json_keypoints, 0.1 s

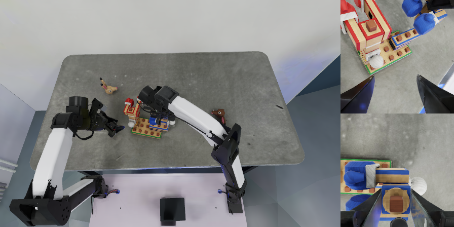R 300 15 178, 28 -3 -96, -19 -98 -3, 31. L 245 207 202, 31 -59 -74, -65 -70 29, 53. Camera -90 -9 918, 48 0 -88, 0 -100 0
{"right": {"points": [266.1, 18.1, 293.3, 305.1, 40.1, 179.0, 295.4, -10.3, 177.6]}, "left": {"points": [208.0, 277.9, 291.4, 221.2, 181.0, 212.9, 269.0, 232.1, 191.9]}}

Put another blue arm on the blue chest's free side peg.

{"right": {"points": [266.2, 17.1, 281.3, 299.2, 22.2, 165.6, 295.1, 2.6, 165.3]}, "left": {"points": [201.6, 286.3, 288.3, 222.9, 191.4, 209.0, 269.6, 245.2, 191.2]}}
